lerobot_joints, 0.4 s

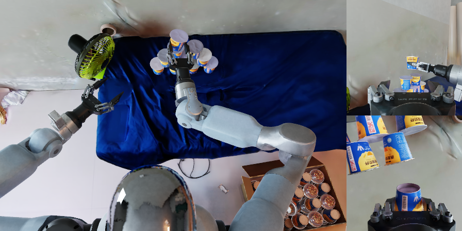R joints 8 56 -61 96 -109 -27 -53, 707 -44 256, 98 15 9, -17 96 23, 56. L joints 143 3 -88 -118 -76 -24 7, 505 176 268, 74 -67 -3, -67 -74 0, 81. Camera -3 -31 1159, 41 0 -91, 1 -100 0
{"right_j1.pos": 8.0, "right_j2.pos": 56.1, "right_j3.pos": -61.5, "right_j4.pos": 95.5, "right_j5.pos": -108.6, "right_j6.pos": -26.6, "right_j7.pos": -52.5, "right_grip.pos": 54, "left_j1.pos": 143.5, "left_j2.pos": 3.4, "left_j3.pos": -87.6, "left_j4.pos": -117.9, "left_j5.pos": -75.7, "left_j6.pos": -23.8, "left_j7.pos": 7.2, "left_grip.pos": 78}

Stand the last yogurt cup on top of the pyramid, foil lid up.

{"right_j1.pos": 5.8, "right_j2.pos": 58.1, "right_j3.pos": -60.6, "right_j4.pos": 89.1, "right_j5.pos": -118.8, "right_j6.pos": -24.0, "right_j7.pos": -55.9, "right_grip.pos": 26, "left_j1.pos": 143.5, "left_j2.pos": 3.4, "left_j3.pos": -87.6, "left_j4.pos": -117.9, "left_j5.pos": -75.7, "left_j6.pos": -23.8, "left_j7.pos": 7.2, "left_grip.pos": 79}
